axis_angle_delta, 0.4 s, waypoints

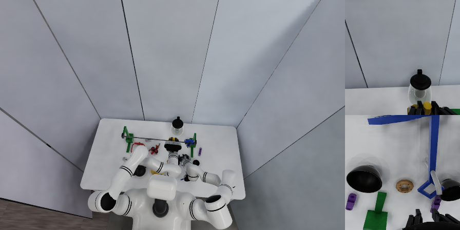R 409 -109 49, 62 18 -77, -28 96 0, 24. L 451 -42 243, 86 1 -50, -2 -100 -5, 15. Camera -103 -35 1409, 54 1 -84, 6 -100 3

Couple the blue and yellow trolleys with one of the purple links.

right position: 0.0 0.0 0.0; rotation: 0.61 0.46 -0.65 0.1; gripper: 2.3
left position: 0.0 0.7 -0.1; rotation: -0.75 -0.11 -0.65 0.1; gripper: 0.0
